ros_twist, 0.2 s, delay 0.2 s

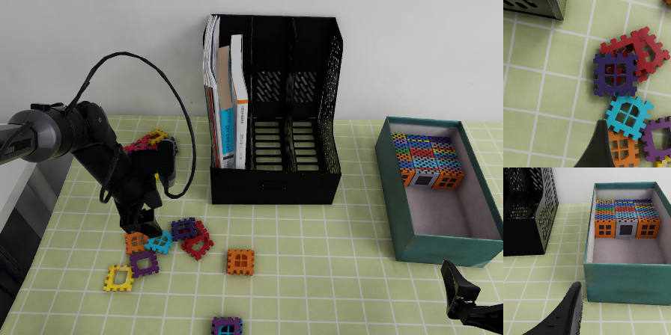R 169 -293 151, 93 3 -36, 1 -100 -5, 100. L 297 197 78, -2 -29 -96, -98 -17 8, 56. Camera -55 34 629, 65 -1 -76, 1 -100 1

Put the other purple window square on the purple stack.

right_twist: {linear: {x: 0.000, y: 0.000, z: 0.000}, angular: {x: 0.00, y: 0.00, z: 0.00}}
right_gripper: {position: 0.100}
left_twist: {linear: {x: 0.021, y: -0.018, z: -0.022}, angular: {x: -0.11, y: 0.01, z: 0.05}}
left_gripper: {position: 0.056}
